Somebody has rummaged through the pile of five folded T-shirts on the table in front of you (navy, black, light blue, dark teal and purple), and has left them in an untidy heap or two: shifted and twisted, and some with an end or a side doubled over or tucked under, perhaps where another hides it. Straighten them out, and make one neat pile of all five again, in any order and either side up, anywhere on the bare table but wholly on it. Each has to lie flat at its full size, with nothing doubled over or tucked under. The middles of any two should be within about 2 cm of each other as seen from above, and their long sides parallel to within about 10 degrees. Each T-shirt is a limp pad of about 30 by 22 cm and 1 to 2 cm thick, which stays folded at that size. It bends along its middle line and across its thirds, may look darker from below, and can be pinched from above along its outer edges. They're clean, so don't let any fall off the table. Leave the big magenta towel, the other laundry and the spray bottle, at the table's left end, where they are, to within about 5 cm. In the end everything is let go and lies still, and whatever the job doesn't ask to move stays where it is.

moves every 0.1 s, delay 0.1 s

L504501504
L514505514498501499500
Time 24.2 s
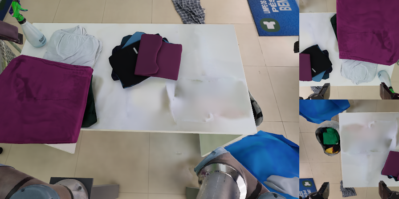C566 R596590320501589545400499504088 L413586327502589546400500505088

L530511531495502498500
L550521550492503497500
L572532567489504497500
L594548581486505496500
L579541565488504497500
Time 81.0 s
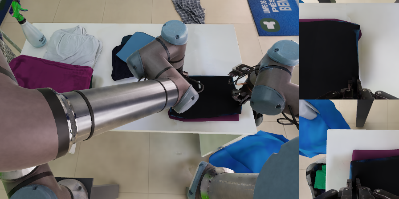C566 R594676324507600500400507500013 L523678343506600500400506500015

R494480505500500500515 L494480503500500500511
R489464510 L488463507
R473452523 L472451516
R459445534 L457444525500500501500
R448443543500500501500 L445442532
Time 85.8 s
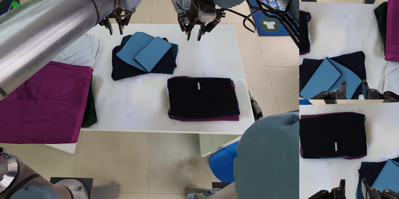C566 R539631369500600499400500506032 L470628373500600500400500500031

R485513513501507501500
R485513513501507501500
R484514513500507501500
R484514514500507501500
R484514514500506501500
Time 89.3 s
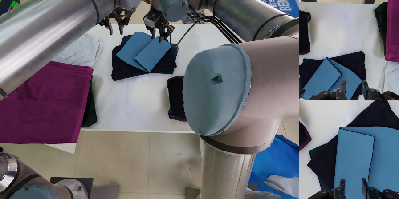C566 R507661396494600503414493551032 L470628373500600500400500500031

R488512510500503500500
R490511509
R491510508500502500500
R493509507
R493508506
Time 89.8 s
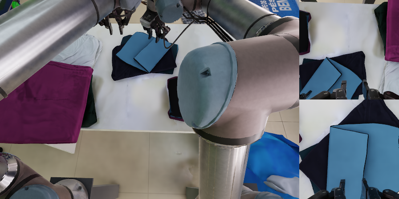C566 R503665399494600503416493553032 L470628373500600500400500500031

R494507506501502500500
R494507505
R495506505
R495506505
R496505504
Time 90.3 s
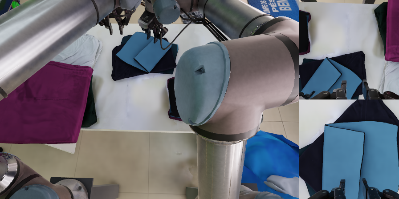C566 R501667400494600504417493555032 L470628373500600500400500500031

R496504504
R496504503500501501500
R497504503
R497503503
R497503503
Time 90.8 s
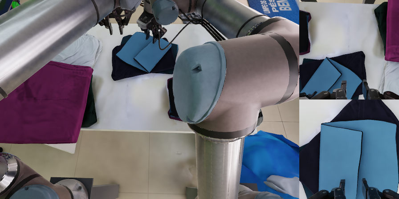C566 R500668401494600504417493555032 L470628373500600500400500500031

R497503503
R497503503
R497503502
R497503502
R497502502500501500500
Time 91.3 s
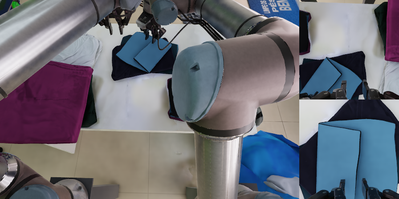C566 R499669402493600504417492556032 L470628373500600500400500500031

R498502503
R498502503
R498503502
R498502502
R499502501
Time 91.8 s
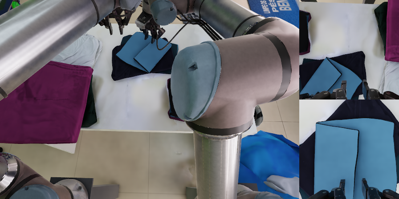C566 R499670403493600504418492556032 L470628373500600500400500500031

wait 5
R500501501
R500502501
R499503501
R499503501500501500500
R500503500
R500503500
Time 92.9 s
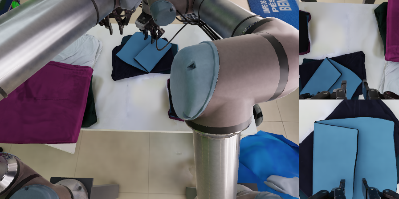C566 R498671403494600504418492556032 L470628373500600500400500500031

R500503500
R500504499
R500504499
R500505499
R500505499
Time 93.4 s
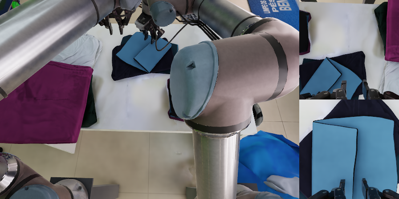C566 R498672404493600504418492557032 L470628373500600500400500500031

R500505499
R500505499
R500505499
R500505499
R500505499
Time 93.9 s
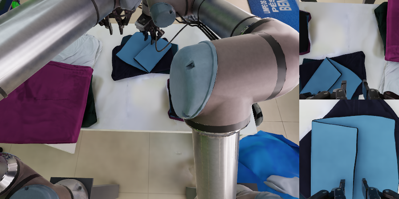C566 R498673404493600504418492557032 L470628373500600500400500500031

R500505498
R500505498
R500505498
R500504499
R501504499
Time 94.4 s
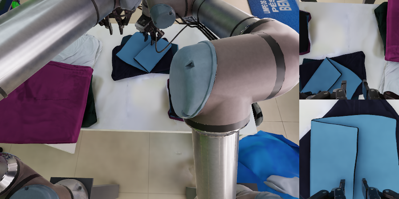C566 R498674404493600504418492557032 L470628373500600500400500500031

R501505499
R501505499
R501505499
R500505499
R500505499
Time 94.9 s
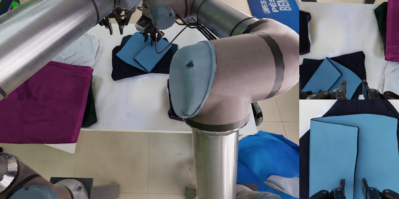C566 R498675404493600504418492557032 L470628373500600500400500500031

R500505499
R501505499
R501505499
R501505499
R501505499
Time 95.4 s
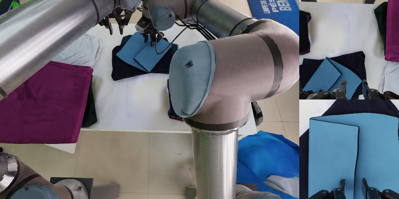C566 R498676404493600504418492557032 L470628373500600500400500500031

R500504499
R501504499
R500505499
R501505498
R501505498
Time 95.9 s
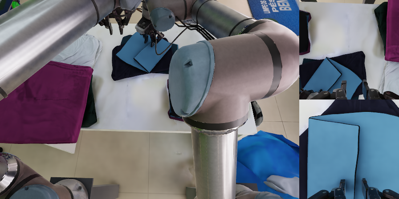C566 R498677404493600504418492557032 L470628373500600500400500500031

R501505498
R501505499
R500505499
R500505499
R500500500
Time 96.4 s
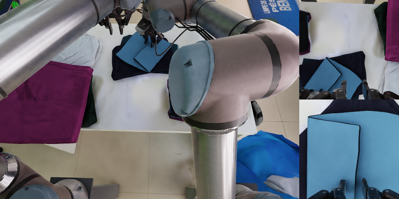C566 R498678404493600504418492557032 L470628373500600500400500500031

hold
hold
hold
R500499500500500500468
R500499500500500500468
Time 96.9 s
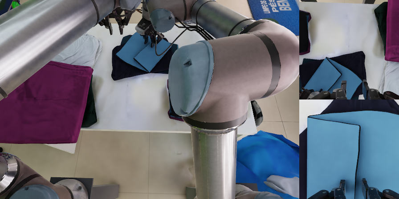C566 R498678404494600504418492557032 L470628373500600500400500500031

R500500500500500500468
hold
R500500500500500500480
R500500500500500500491
R500500500500500500491
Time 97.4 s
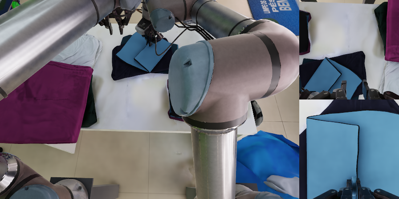C566 R498678404494600504418492557010 L470628373500600500400500500031

R500500500500500500491
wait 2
R503487498502500503491
R505474496505500507491
R508462495507499510491
R510453494508499512491
R522446485511499517491
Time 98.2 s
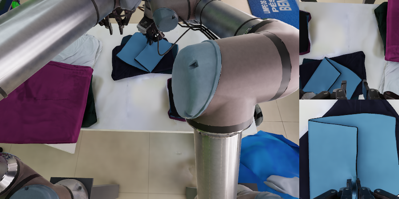C566 R499673403489599507419487557010 L470628373500600500400500500031

R534440477513499521491
R535451476512499519491
R533464477510499516491
R528477481508499512491
R524485483506499509491
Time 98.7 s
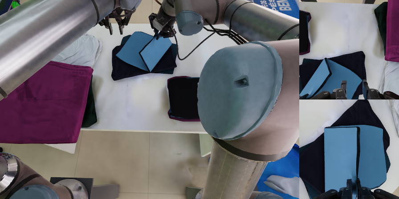C566 R507659398472594518422467553010 L470628373500600500400500500031

R522490485505499508491
R521492486505499507491
R521493486505500507491
R520493487505500507491
R516495490504500506491
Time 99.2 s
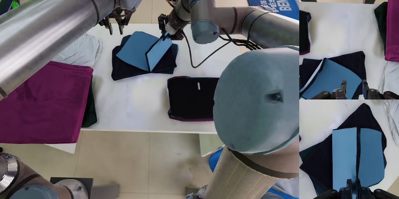C566 R514656393464590522425457551009 L470628373500600500400500500031

R514497490504500505491
R513500491503500505491
R513501491503500505491
R513502491503500505491
R513503492503499504491
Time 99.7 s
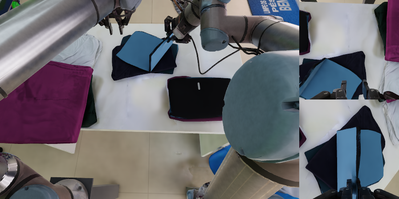C566 R518656390458587526428451549009 L470628373500600500400500500031

R512503492503499504491
R511502493503499504491
R509502494502500503491
R508502494502500503491
R507501495502500503491
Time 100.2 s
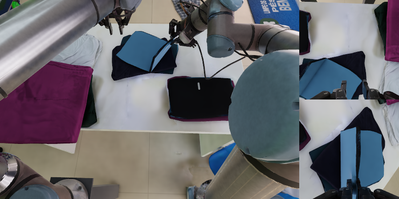C566 R522657388455585528429447547009 L470628373500600500400500500031

R507501495
R506501496
R506501496501500502491
R505501496
R505500497501500502491
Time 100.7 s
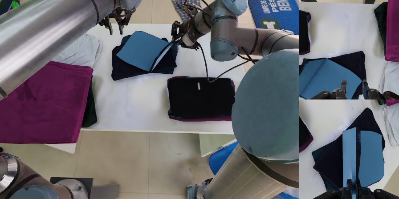C566 R524657387453583529431445546009 L470628373500600500400500500031

R504500497
R504500497
R504500497502500501491
R504500497
R504500497
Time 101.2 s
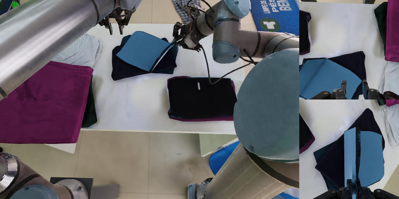C566 R525658386452582529432443546009 L470628373500600500400500500031

R503500498501500501491
R503500498
R503500498501500502491
R503500498
R503500497
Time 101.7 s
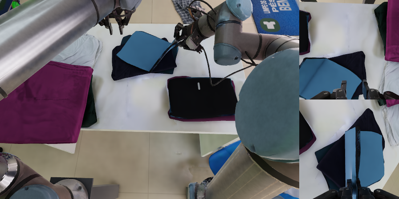C566 R526658385451582530432442545009 L470628373500600500400500500031

R503500498
R502500498
hold
hold
hold
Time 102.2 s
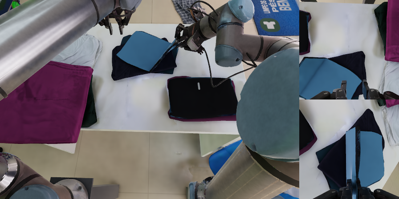C566 R527658385450581531433441545009 L470628373500600500400500500031

hold
L501505504501501501500
L501518514501506501500
L501537529501513502500
L501560544501521502500
L498580557501528503500
L496594564501533503500
L492603565501536504500
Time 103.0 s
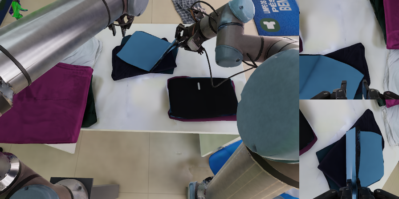C566 R527658384450581531433441545009 L470640382499600501401498515031

L489604560501535504500
L488595550500531504500
L489575537500524503500
L492551524500516502500
L495530514500510501500
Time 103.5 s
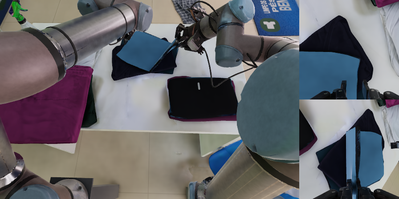C566 R527658384450581531433441545009 L467668399495600502412495547031

L497516508500505500500
L498508504
L499504502
L500502501
hold
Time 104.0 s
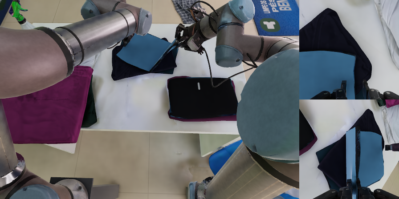C566 R527658384450581531433441545009 L466674402495600503415494552031

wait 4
L500500500
L501501500
L501502500
L501503500
L501504500500501500500
L501504500
L501505500
L501505499
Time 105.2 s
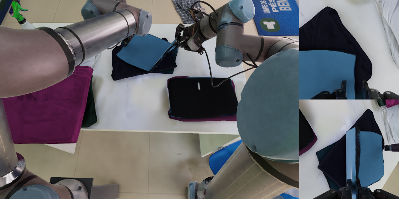C566 R527658384450581531433441545009 L466675402495600503415495553031

L500505499
L500505499
L500505499
L500505499
L500505499
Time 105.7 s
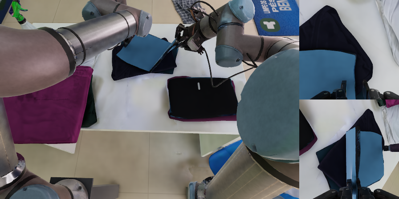C566 R527658384450581531433441545009 L467676402495600503415495553031

L500505499
L500505499
L500505499
L500505499
L500505499
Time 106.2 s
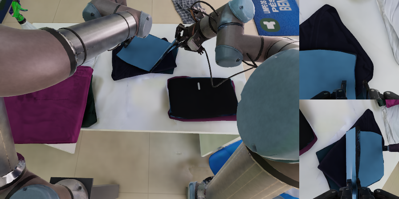C566 R527658384450581531433441545009 L467677402495600503415495553031

L500505499
L500505499
L500505499
L500505499
L500505499
